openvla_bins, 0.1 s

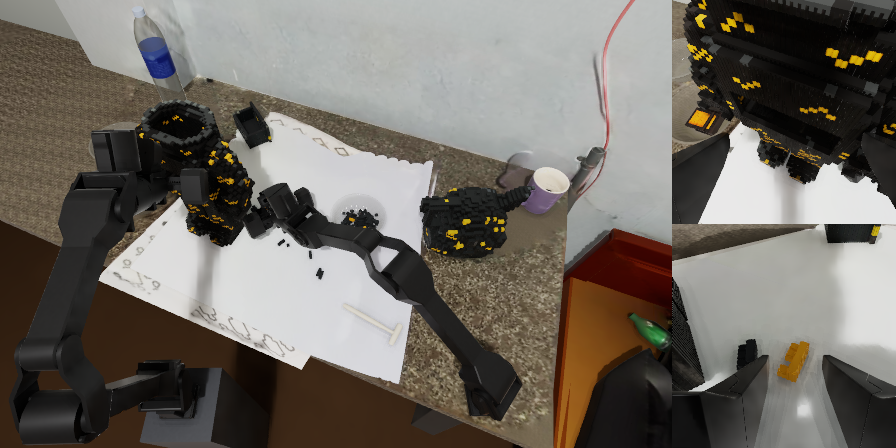R -181 -50 1038, -50 -31 81, 82 -46 34, 34. L -325 -86 743, -2 -28 96, 100 0 3, 86. Camera 861, 1 -56 -83

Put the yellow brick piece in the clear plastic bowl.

128 128 129 128 128 128 103 128 128 128 128 128 128 255
